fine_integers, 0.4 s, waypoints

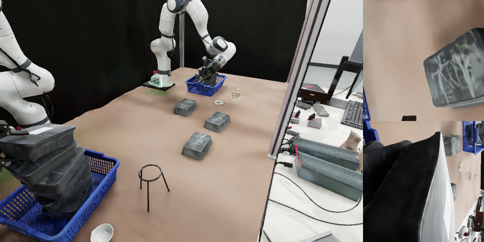R 372 -704 308, 14 88 -45, 6 44 89, 67. L 435 312 191, -35 -76 -55, 23 50 -83, 0. Camera 948 -853 630, -42 75 -51, 87 49 0
37247,-70398,30832,1920,25926,16004,6717,43509,31249,19080,-5521,-25378,13626,0

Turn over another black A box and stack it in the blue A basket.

36518,-73786,32722,2067,26869,14471,6692,43542,31264,19061,-5520,-25378,13626,2
